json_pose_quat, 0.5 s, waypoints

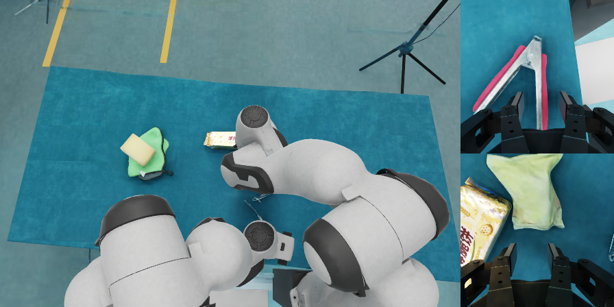R 432 -6 64, 1 0 -100, -88 -47 0, 37. L 139 -69 26, -2 -14 -99, -98 20 -1, 42. Camera 80 53 1109, 33 0 -94, 4 -100 1
{"right": {"position": [0.432, -0.006, 0.064], "rotation": [0.000, -0.858, 0.514, -0.003], "gripper": 0.037}, "left": {"position": [0.139, -0.069, 0.026], "rotation": [0.051, 0.630, -0.774, 0.049], "gripper": 0.042}}

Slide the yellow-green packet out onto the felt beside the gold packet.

{"right": {"position": [0.430, -0.007, 0.021], "rotation": [-0.002, -0.857, 0.515, -0.003]}, "left": {"position": [0.136, -0.064, 0.072], "rotation": [0.053, 0.626, -0.776, 0.049]}}
